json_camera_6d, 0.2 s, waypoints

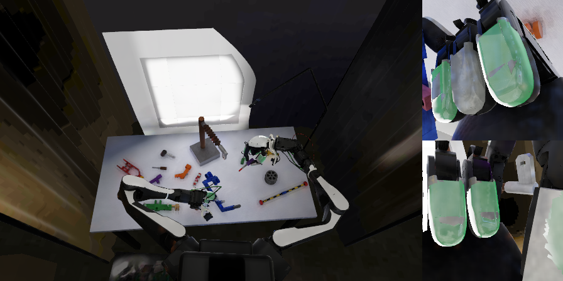R 194 108 1221, -68 73 0, 63 59 -50, 18, tips 45 98 72, 49 54 77, 24 79 11, 36 79 -5, 51 78 -21. L 21 306 1266, 79 -9 61, -55 35 76, 16, tips 21 -95 66, 22 -52 69, 16 -78 7, 32 -76 -5, 50 -74 -17. Camera 1306, 0 -56 -83
{"right": {"position": [0.194, 0.108, 1.221], "rotation": [0.361, 0.340, 0.869, 0.633, 0.595, -0.495], "gripper": 0.018, "thumb": [0.045, 0.098, 0.072], "index": [0.049, 0.054, 0.077], "middle": [0.024, 0.079, 0.011], "ring": [0.036, 0.079, -0.005], "little": [0.051, 0.078, -0.021]}, "left": {"position": [0.021, 0.306, 1.266], "rotation": [0.281, 0.933, -0.225, -0.550, 0.349, 0.759], "gripper": 0.016, "thumb": [0.021, -0.095, 0.066], "index": [0.022, -0.052, 0.069], "middle": [0.016, -0.078, 0.007], "ring": [0.032, -0.076, -0.005], "little": [0.050, -0.074, -0.017]}}

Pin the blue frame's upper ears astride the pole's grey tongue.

{"right": {"position": [0.194, 0.108, 1.221], "rotation": [0.361, 0.339, 0.869, 0.634, 0.594, -0.495], "gripper": 0.000, "thumb": [0.045, 0.098, 0.072], "index": [0.049, 0.054, 0.077], "middle": [0.024, 0.079, 0.011], "ring": [0.036, 0.079, -0.005], "little": [0.051, 0.078, -0.021]}, "left": {"position": [0.035, 0.295, 1.270], "rotation": [0.174, 0.979, -0.109, -0.542, 0.188, 0.819], "gripper": 0.000, "thumb": [0.021, -0.096, 0.066], "index": [0.022, -0.052, 0.069], "middle": [0.016, -0.078, 0.007], "ring": [0.032, -0.076, -0.005], "little": [0.050, -0.074, -0.017]}}
